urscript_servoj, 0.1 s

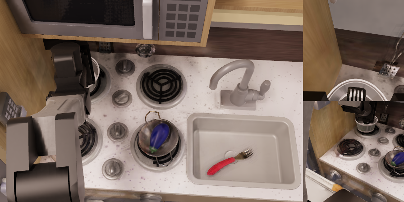R joints 9 121 69 21 -3 -2, 537 88 53, 85 18 -50, 21 -98 0, 30. Camera 18 -122 870, 47 2 -88, 4 -100 0
servoj([0.1490, 2.1058, 1.2101, 0.3731, -0.0514, -0.0279])
rq_move(150)

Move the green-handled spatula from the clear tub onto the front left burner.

servoj([0.1499, 2.0954, 1.1903, 0.5231, -0.0543, -0.0195])
rq_move(184)
